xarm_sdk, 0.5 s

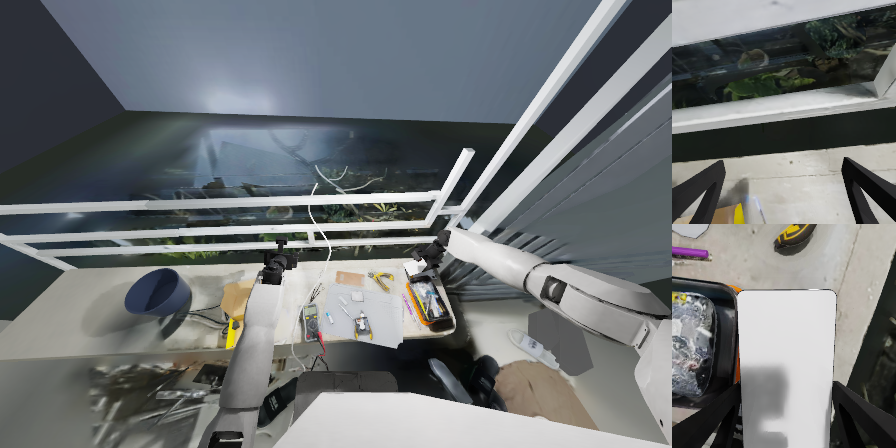R 591 -355 81, -11 27 -96, 95 31 -2, 68. L 589 290 182, 78 8 -62, -2 -99 -15, 89. Base. Camera 161 61 918, 63 0 -77, 0 -100 1
right.set_servo_cartesian([591.2, -355.1, 80.6, -178.9, -16.8, 107.9])
right.set_gripper_position(641)
left.set_servo_cartesian([589.0, 289.8, 182.3, -166.2, -50.1, -12.0])
left.set_gripper_position(842)
base.move(0.0, 0.0, 0.0)

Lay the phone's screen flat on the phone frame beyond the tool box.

right.set_servo_cartesian([594.4, -347.9, 79.1, -178.8, -17.0, 108.1])
right.set_gripper_position(611)
